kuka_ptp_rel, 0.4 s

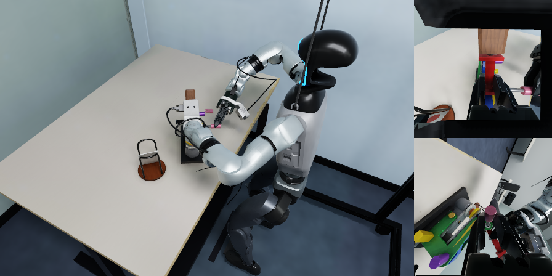R joints -102 -52 108 -5 -28 -24 -13, 251 66 141, 0 87 -49, -33 47 82, 16. L joints -52 80 -46 -13 -72 19 -22, 329 108 166, 54 -72 -45, -80 -59 -1, 14. Camera -94 711 843, 35 -59 -73, -86 -52 1

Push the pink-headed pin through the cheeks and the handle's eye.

R: PTP_REL {A1 -0.98, A2 0.96, A3 0.12, A4 3.43, A5 0.00, A6 -4.86, A7 -1.75}
R: GRIP(0.0)
L: PTP_REL {A1 0.00, A2 0.02, A3 -0.01, A4 -0.03, A5 -0.03, A6 0.00, A7 0.05}
L: GRIP(0.0)
